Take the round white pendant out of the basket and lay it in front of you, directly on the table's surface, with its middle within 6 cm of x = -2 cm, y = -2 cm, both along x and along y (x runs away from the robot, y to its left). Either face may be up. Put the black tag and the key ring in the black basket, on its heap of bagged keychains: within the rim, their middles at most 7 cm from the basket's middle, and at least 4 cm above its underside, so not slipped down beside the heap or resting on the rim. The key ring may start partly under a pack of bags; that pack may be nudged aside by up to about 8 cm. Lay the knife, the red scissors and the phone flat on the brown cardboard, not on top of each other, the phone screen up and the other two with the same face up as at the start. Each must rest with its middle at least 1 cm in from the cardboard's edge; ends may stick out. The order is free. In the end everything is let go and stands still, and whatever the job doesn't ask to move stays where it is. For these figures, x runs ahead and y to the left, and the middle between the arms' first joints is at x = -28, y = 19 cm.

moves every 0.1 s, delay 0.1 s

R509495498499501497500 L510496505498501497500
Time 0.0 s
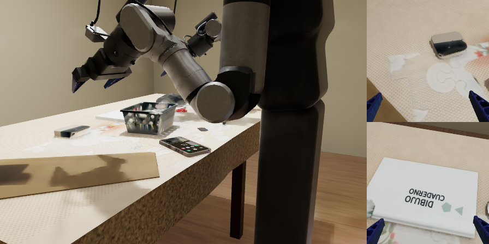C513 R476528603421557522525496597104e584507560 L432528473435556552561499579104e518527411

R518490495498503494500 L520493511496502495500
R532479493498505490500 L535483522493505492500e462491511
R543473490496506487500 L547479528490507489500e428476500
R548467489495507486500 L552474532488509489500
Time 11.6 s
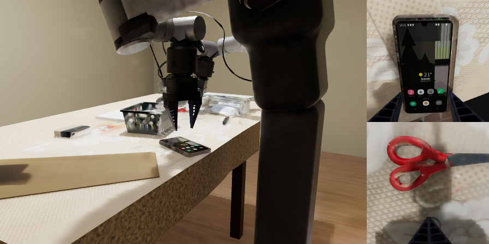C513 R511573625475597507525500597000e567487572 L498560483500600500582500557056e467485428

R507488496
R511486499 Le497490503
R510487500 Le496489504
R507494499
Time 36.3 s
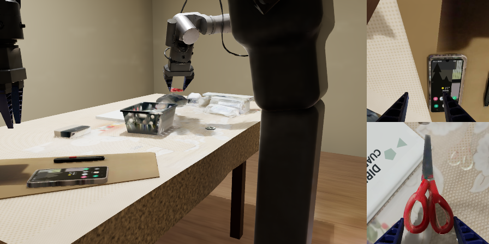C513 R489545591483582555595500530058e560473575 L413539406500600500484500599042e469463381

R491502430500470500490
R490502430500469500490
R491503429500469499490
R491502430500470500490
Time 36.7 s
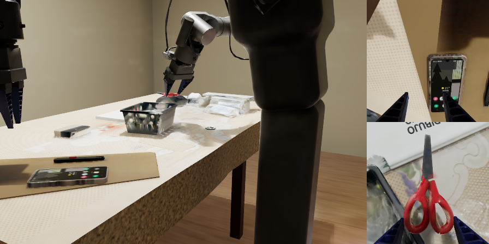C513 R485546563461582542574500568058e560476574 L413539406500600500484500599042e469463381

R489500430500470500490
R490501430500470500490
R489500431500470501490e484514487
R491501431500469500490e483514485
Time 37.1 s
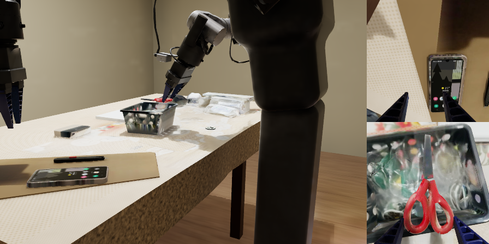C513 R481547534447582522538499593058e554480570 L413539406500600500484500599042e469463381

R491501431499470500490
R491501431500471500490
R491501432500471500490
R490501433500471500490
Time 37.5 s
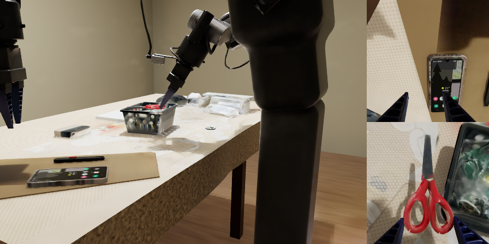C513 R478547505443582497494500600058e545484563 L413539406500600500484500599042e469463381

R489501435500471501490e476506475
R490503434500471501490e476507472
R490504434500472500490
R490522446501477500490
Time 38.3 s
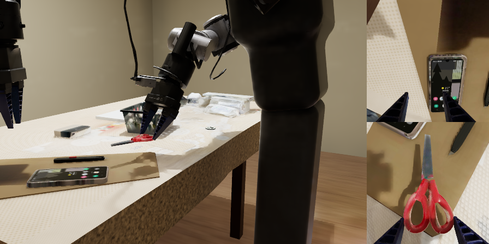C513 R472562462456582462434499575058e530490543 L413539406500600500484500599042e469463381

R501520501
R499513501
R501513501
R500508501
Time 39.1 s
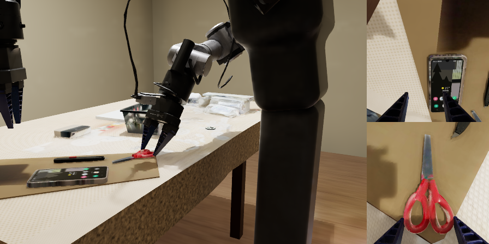C513 R472571462457582463434500576058e533496541 L413539406500600500484500599042e469463381

R500499501500500500528
R504486504500500500521
R507473506500500500505
R513454512
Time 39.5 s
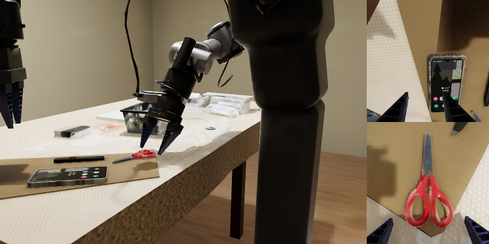C513 R474569463457583463435500576084e534494544 L413539406500600500484500599042e469463381

R520443517
R517451514
R513465509
R507483505e504497507
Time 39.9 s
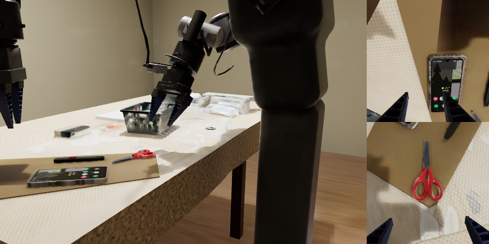C513 R481551469457582463435500576085e535486552 L413539406500600500484500599042e469463381

R501493501e503502502
hold
hold
hold
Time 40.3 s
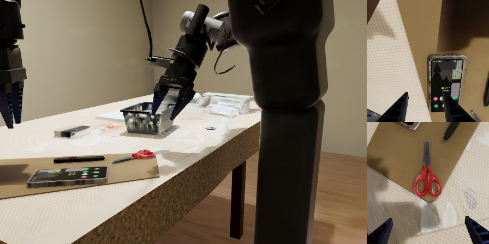C513 R482548470457582463434500576085e536486554 L413539406500600500484500599042e469463381

hold
hold
hold
hold
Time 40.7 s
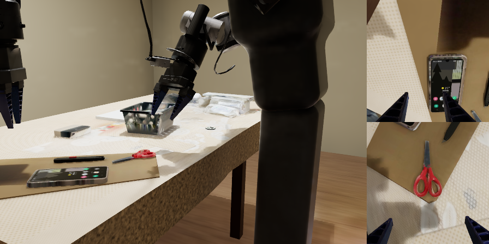C513 R482548470457582463434500576085e536486554 L413539406500600500484500599042e469463381

hold
hold
hold
hold
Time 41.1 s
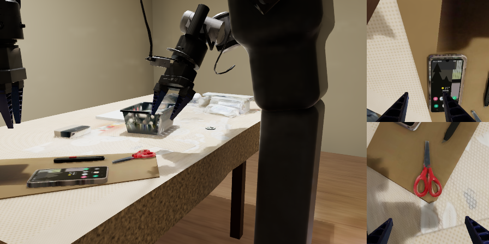C513 R482548470457582463434500576085e536486554 L413539406500600500484500599042e469463381

hold
hold
hold
hold
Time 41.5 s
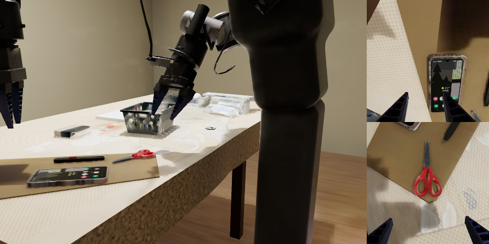C513 R482548470457582463434500576085e536486554 L413539406500600500484500599042e469463381

done
